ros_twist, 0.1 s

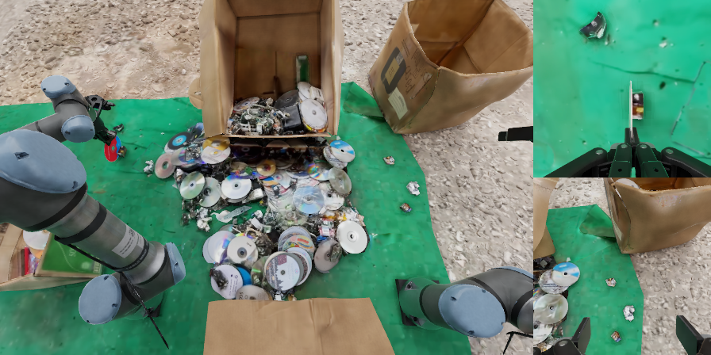R 376 -536 436, 49 1 -87, 0 -100 -1, 88. L 557 710 95, 1 17 -99, -9 -98 -17, 3. Camera 63 31 895, 40 2 -92, 2 -100 -2

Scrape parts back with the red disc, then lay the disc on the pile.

right_twist: {linear: {x: 0.000, y: 0.000, z: 0.000}, angular: {x: 0.00, y: 0.00, z: 0.00}}
right_gripper: {position: 0.088}
left_twist: {linear: {x: -0.019, y: -0.193, z: 0.001}, angular: {x: 0.00, y: 0.00, z: 0.00}}
left_gripper: {position: 0.000}
